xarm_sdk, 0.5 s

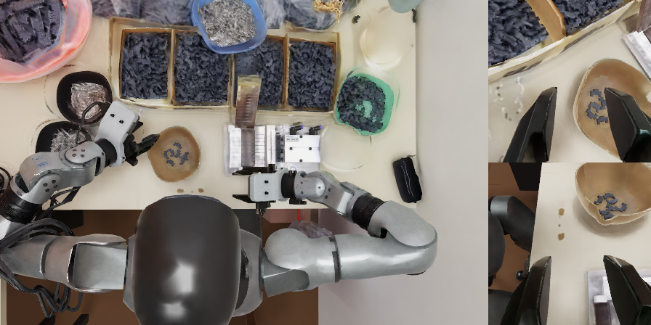R 114 -80 91, -3 82 -57, 100 3 -1, 39. L 215 105 98, 43 -55 -72, -55 -79 28, 39. Camera 144 3 857, 2 -12 -99, 3 -99 12
right.set_servo_cartesian([113.9, -80.0, 91.2, -178.7, -55.0, 90.6])
right.set_gripper_position(401)
left.set_servo_cartesian([214.8, 105.4, 97.5, 158.8, -39.8, -21.0])
left.set_gripper_position(400)

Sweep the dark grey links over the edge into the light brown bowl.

right.set_servo_cartesian([114.0, -79.9, 91.2, -178.8, -54.9, 90.7])
right.set_gripper_position(409)
left.set_servo_cartesian([215.7, 107.4, 97.6, 158.8, -39.6, -20.7])
left.set_gripper_position(412)
